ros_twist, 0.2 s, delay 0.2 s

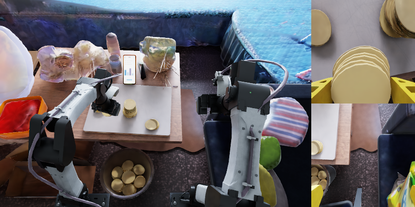R 272 -276 326, 45 -2 -89, -1 -100 2, 94. L 382 153 125, 19 -5 -98, -30 -96 -1, 58. Camera -85 -40 880, 56 -3 -83, -1 -100 3

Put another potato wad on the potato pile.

right_twist: {linear: {x: 0.000, y: 0.000, z: 0.000}, angular: {x: 0.00, y: 0.00, z: 0.00}}
right_gripper: {position: 0.094}
left_twist: {linear: {x: 0.086, y: -0.153, z: -0.006}, angular: {x: 0.05, y: 0.08, z: -0.35}}
left_gripper: {position: 0.051}
